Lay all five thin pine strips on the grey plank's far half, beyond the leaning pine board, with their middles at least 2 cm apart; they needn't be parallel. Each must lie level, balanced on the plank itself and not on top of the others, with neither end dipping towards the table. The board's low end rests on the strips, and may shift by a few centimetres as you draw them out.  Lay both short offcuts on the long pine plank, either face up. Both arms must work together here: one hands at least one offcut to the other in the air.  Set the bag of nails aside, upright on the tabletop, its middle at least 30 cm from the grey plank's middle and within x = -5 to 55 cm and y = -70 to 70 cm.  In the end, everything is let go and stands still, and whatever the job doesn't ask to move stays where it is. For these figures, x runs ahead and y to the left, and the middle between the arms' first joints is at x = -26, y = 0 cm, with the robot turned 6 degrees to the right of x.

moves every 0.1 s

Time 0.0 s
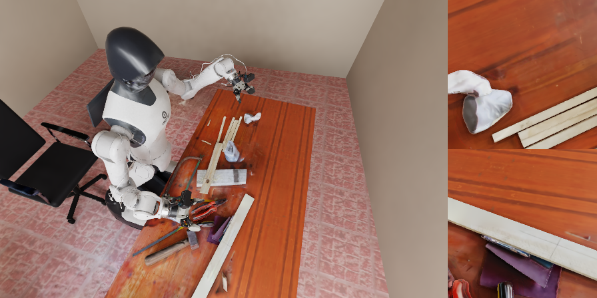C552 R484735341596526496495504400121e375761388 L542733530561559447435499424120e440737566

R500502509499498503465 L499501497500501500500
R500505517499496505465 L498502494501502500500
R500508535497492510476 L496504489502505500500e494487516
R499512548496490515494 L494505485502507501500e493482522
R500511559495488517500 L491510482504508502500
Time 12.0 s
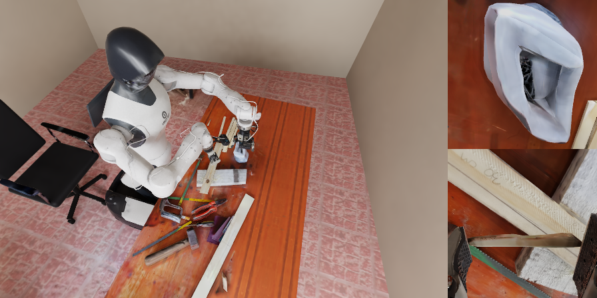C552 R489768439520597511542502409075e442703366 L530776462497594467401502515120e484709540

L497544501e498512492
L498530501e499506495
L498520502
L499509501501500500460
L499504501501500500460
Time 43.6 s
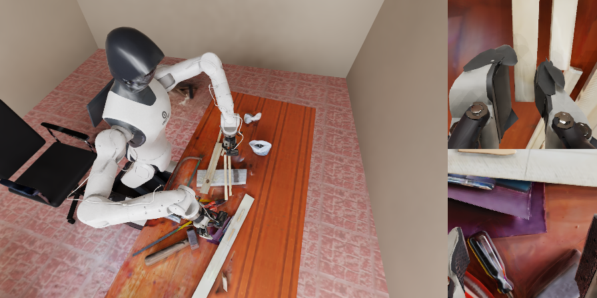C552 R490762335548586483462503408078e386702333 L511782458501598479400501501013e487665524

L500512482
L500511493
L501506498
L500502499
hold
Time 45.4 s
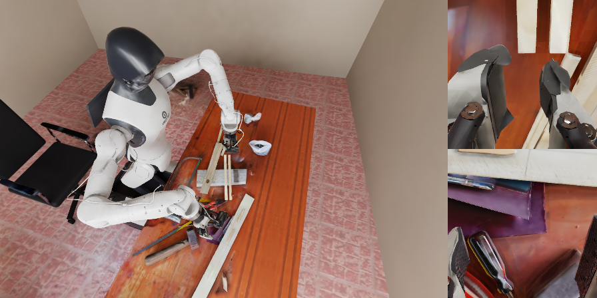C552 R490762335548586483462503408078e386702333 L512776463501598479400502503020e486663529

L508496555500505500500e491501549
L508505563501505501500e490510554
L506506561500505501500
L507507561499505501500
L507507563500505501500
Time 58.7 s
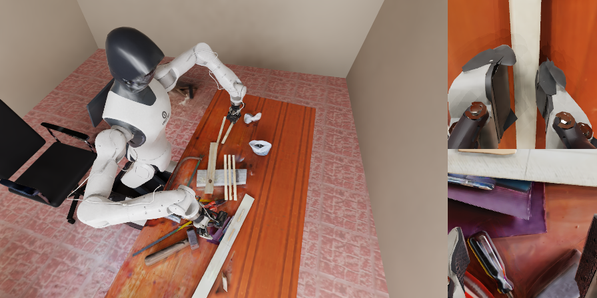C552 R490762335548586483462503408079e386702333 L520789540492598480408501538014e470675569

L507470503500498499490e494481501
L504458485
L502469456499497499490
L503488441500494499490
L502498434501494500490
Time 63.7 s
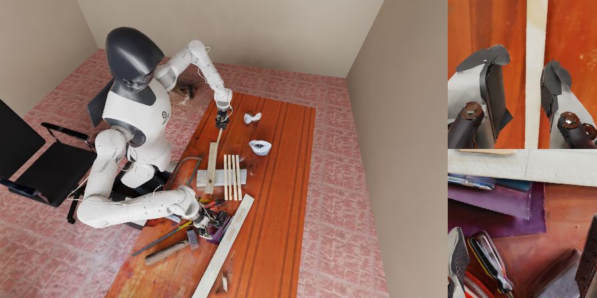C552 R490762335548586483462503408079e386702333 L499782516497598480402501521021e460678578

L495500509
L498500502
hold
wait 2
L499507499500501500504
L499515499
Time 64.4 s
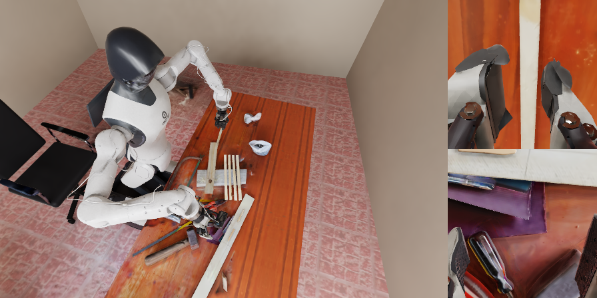C552 R490762335548586483462503408079e386702333 L498783517497598479402502521023e459679579

L498521502
L498523502
L499519502
L499513502
L500507502500500500476
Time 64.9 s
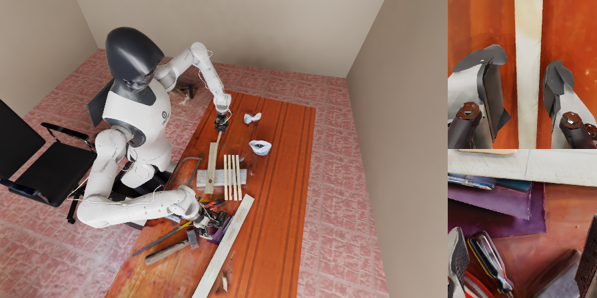C552 R490762335548586483462503408079e386702333 L497792517497598479402501521019e463680577

L500503501500500500476
L500501501500499500486
L500500501500499500488
L500500501500500500488
L500501501500500500488
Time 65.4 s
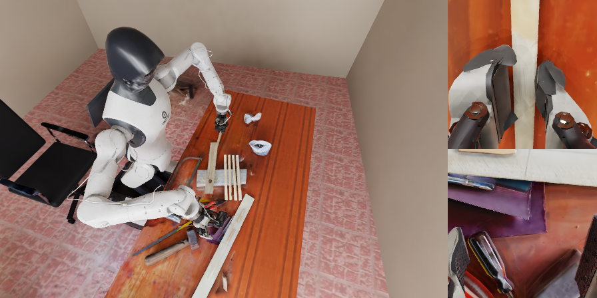C552 R490762335548586483462503408079e386702333 L497792517497598479402501521014e463680576

hold
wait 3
L505498500
L510497499
L516497498
L518497497
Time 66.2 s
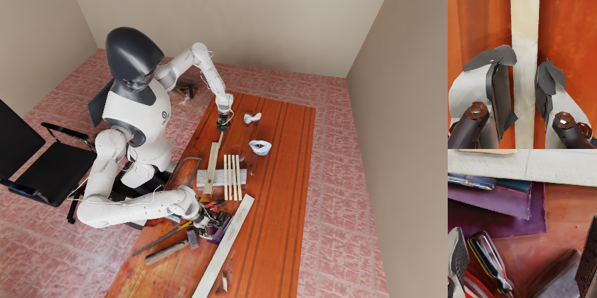C552 R490762335548586483462503408079e386702333 L501792518497598479402501521013e464680575

L517498504
L514498511
L511498520
L510498527
L510497529
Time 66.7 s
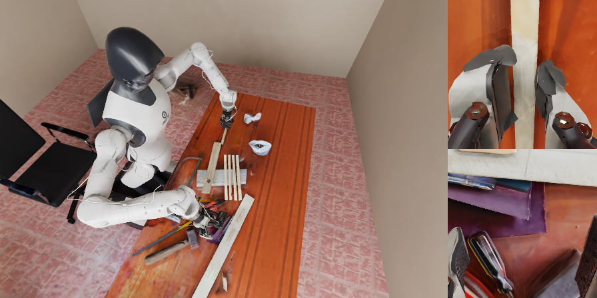C552 R490762335548586483462503408079e386702333 L507791527496598479402501522013e463680576

L510496528
L511477514
L512459502
L516461475499499498490
L517472457499498498490
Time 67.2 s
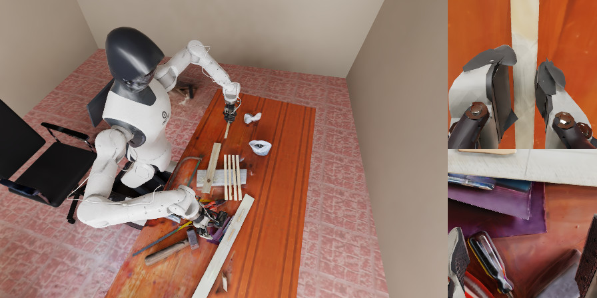C552 R490762335548586483462503408079e386702333 L512779527497598479402500518013e461678577

L514486442500499499490
L514495436500498499490
L512500434500498500490
L512500435501498500490
L512500434501498499490e530506456
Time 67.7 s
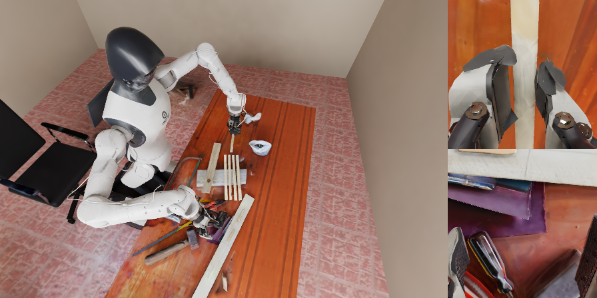C552 R490762335548586483462503408079e386702333 L519777496498598480401501512013e478673557

L512500433500498499490e526511456
L511501431499497500490
L512500431499497500490
L513499432500497500490
L513500433500497499490e512519447
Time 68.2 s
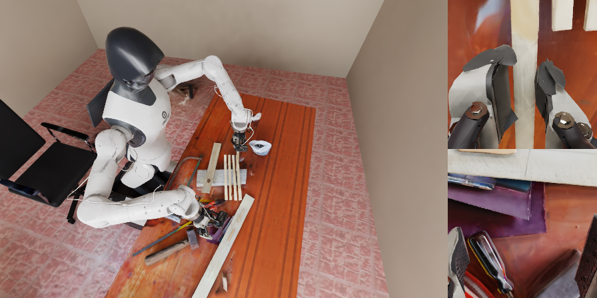C552 R490762335548586483462503408079e386702333 L525778462500598480400501506013e489678531

L513500432499497499490e507524446
L510500431499496500490
L509503432499497500490
L508507434
L504512450
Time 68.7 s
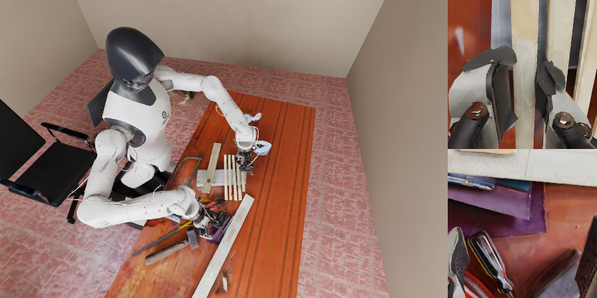C552 R490762335548586483462503408079e386702333 L530780430501598479400501502013e488689502

L501513462
L500512480
L499510491
L501505498
L500502499
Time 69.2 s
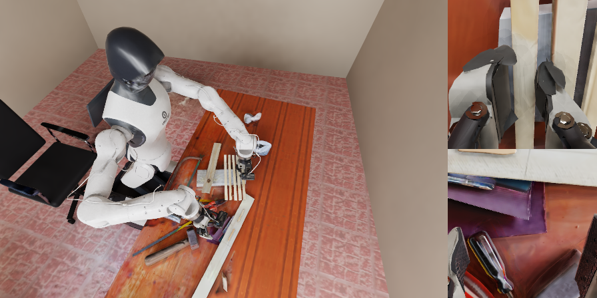C552 R490762335548586483462503408079e386702333 L531784423501598479400501501013e484696491

L499502499
L498502500
L498502500
L498502500
L498502500
L498502500
L498502500501500500514
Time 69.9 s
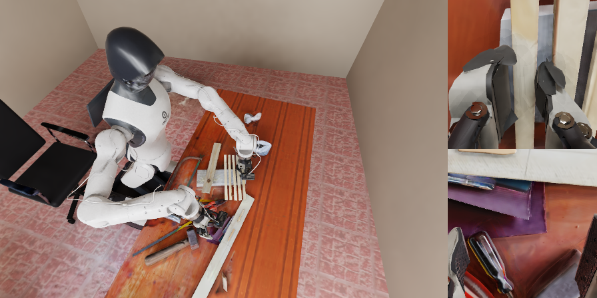C552 R490762335548586483462503408079e386702333 L531784423501598479400501501014e484696491

L498502500501500500507
L498501500500500500505
L499502501
L499502501
L499502501
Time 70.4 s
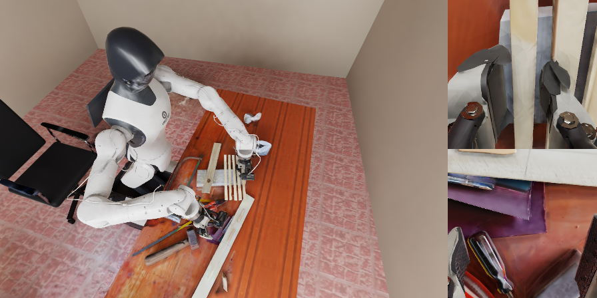C552 R490762335548586483462503408079e386702333 L531784422501598478400502500020e484695492

L498494501
L498486501
L498470504
L496459507497499500500
L491458523493498500500
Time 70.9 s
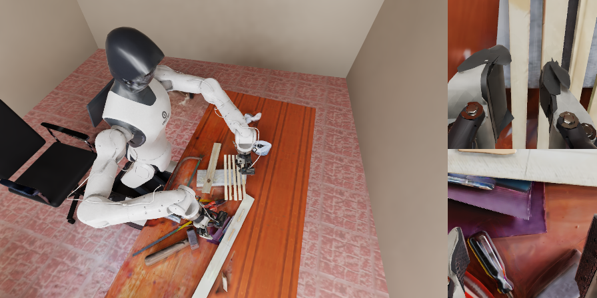C552 R490762335548586483462503408079e386702333 L529774426502597477400501498020e487688501

L485463536491499500500
L483469543491499499500
L481472539491498499500e498489573
L484480529493499500500e495498554
L488486518494500501500
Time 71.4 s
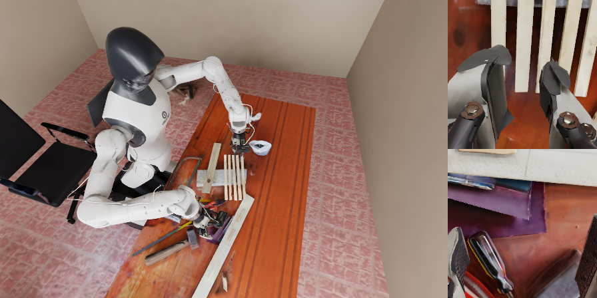C552 R490762335548586483462503408079e386702333 L522762445503593464400502494020e489679533

L493492506
L498495500
L499497497
L499497497
L499497498
L499498498
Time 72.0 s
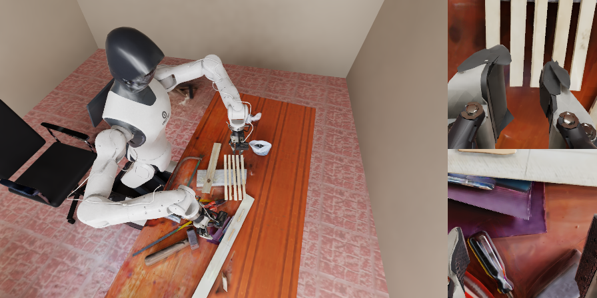C552 R490762335548586483462503408079e386702333 L521760446503593462400501495020e488678536

hold
hold
hold
hold
hold
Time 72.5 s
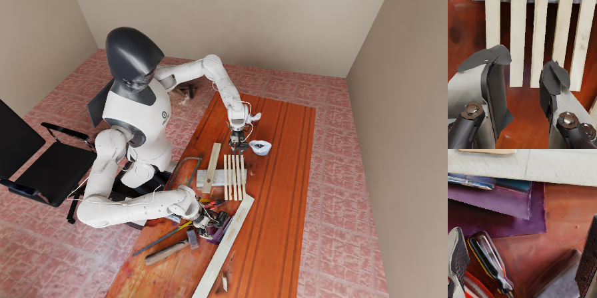C552 R490762335548586483462503408079e386702333 L521760446503593462400501495020e488678536

hold
hold
hold
hold
hold
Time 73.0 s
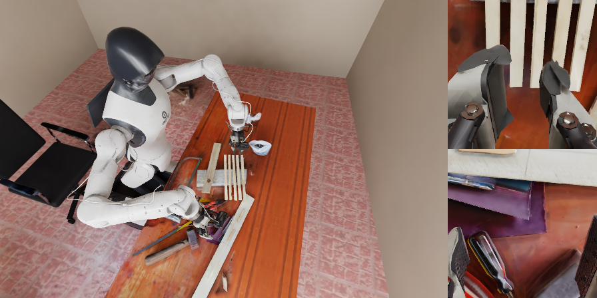C552 R490762335548586483462503408079e386702333 L521760446503593462400501495020e488678536

hold
hold
hold
hold
hold
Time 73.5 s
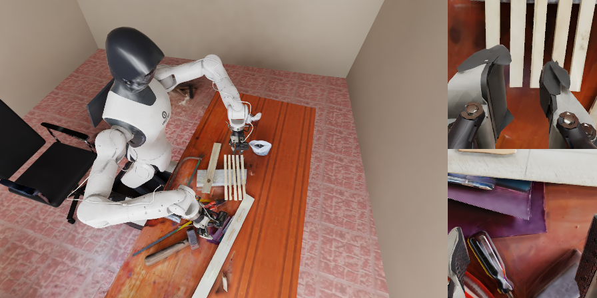C552 R490762335548586483462503408079e386702333 L521760446503593462400501495020e488678536

done
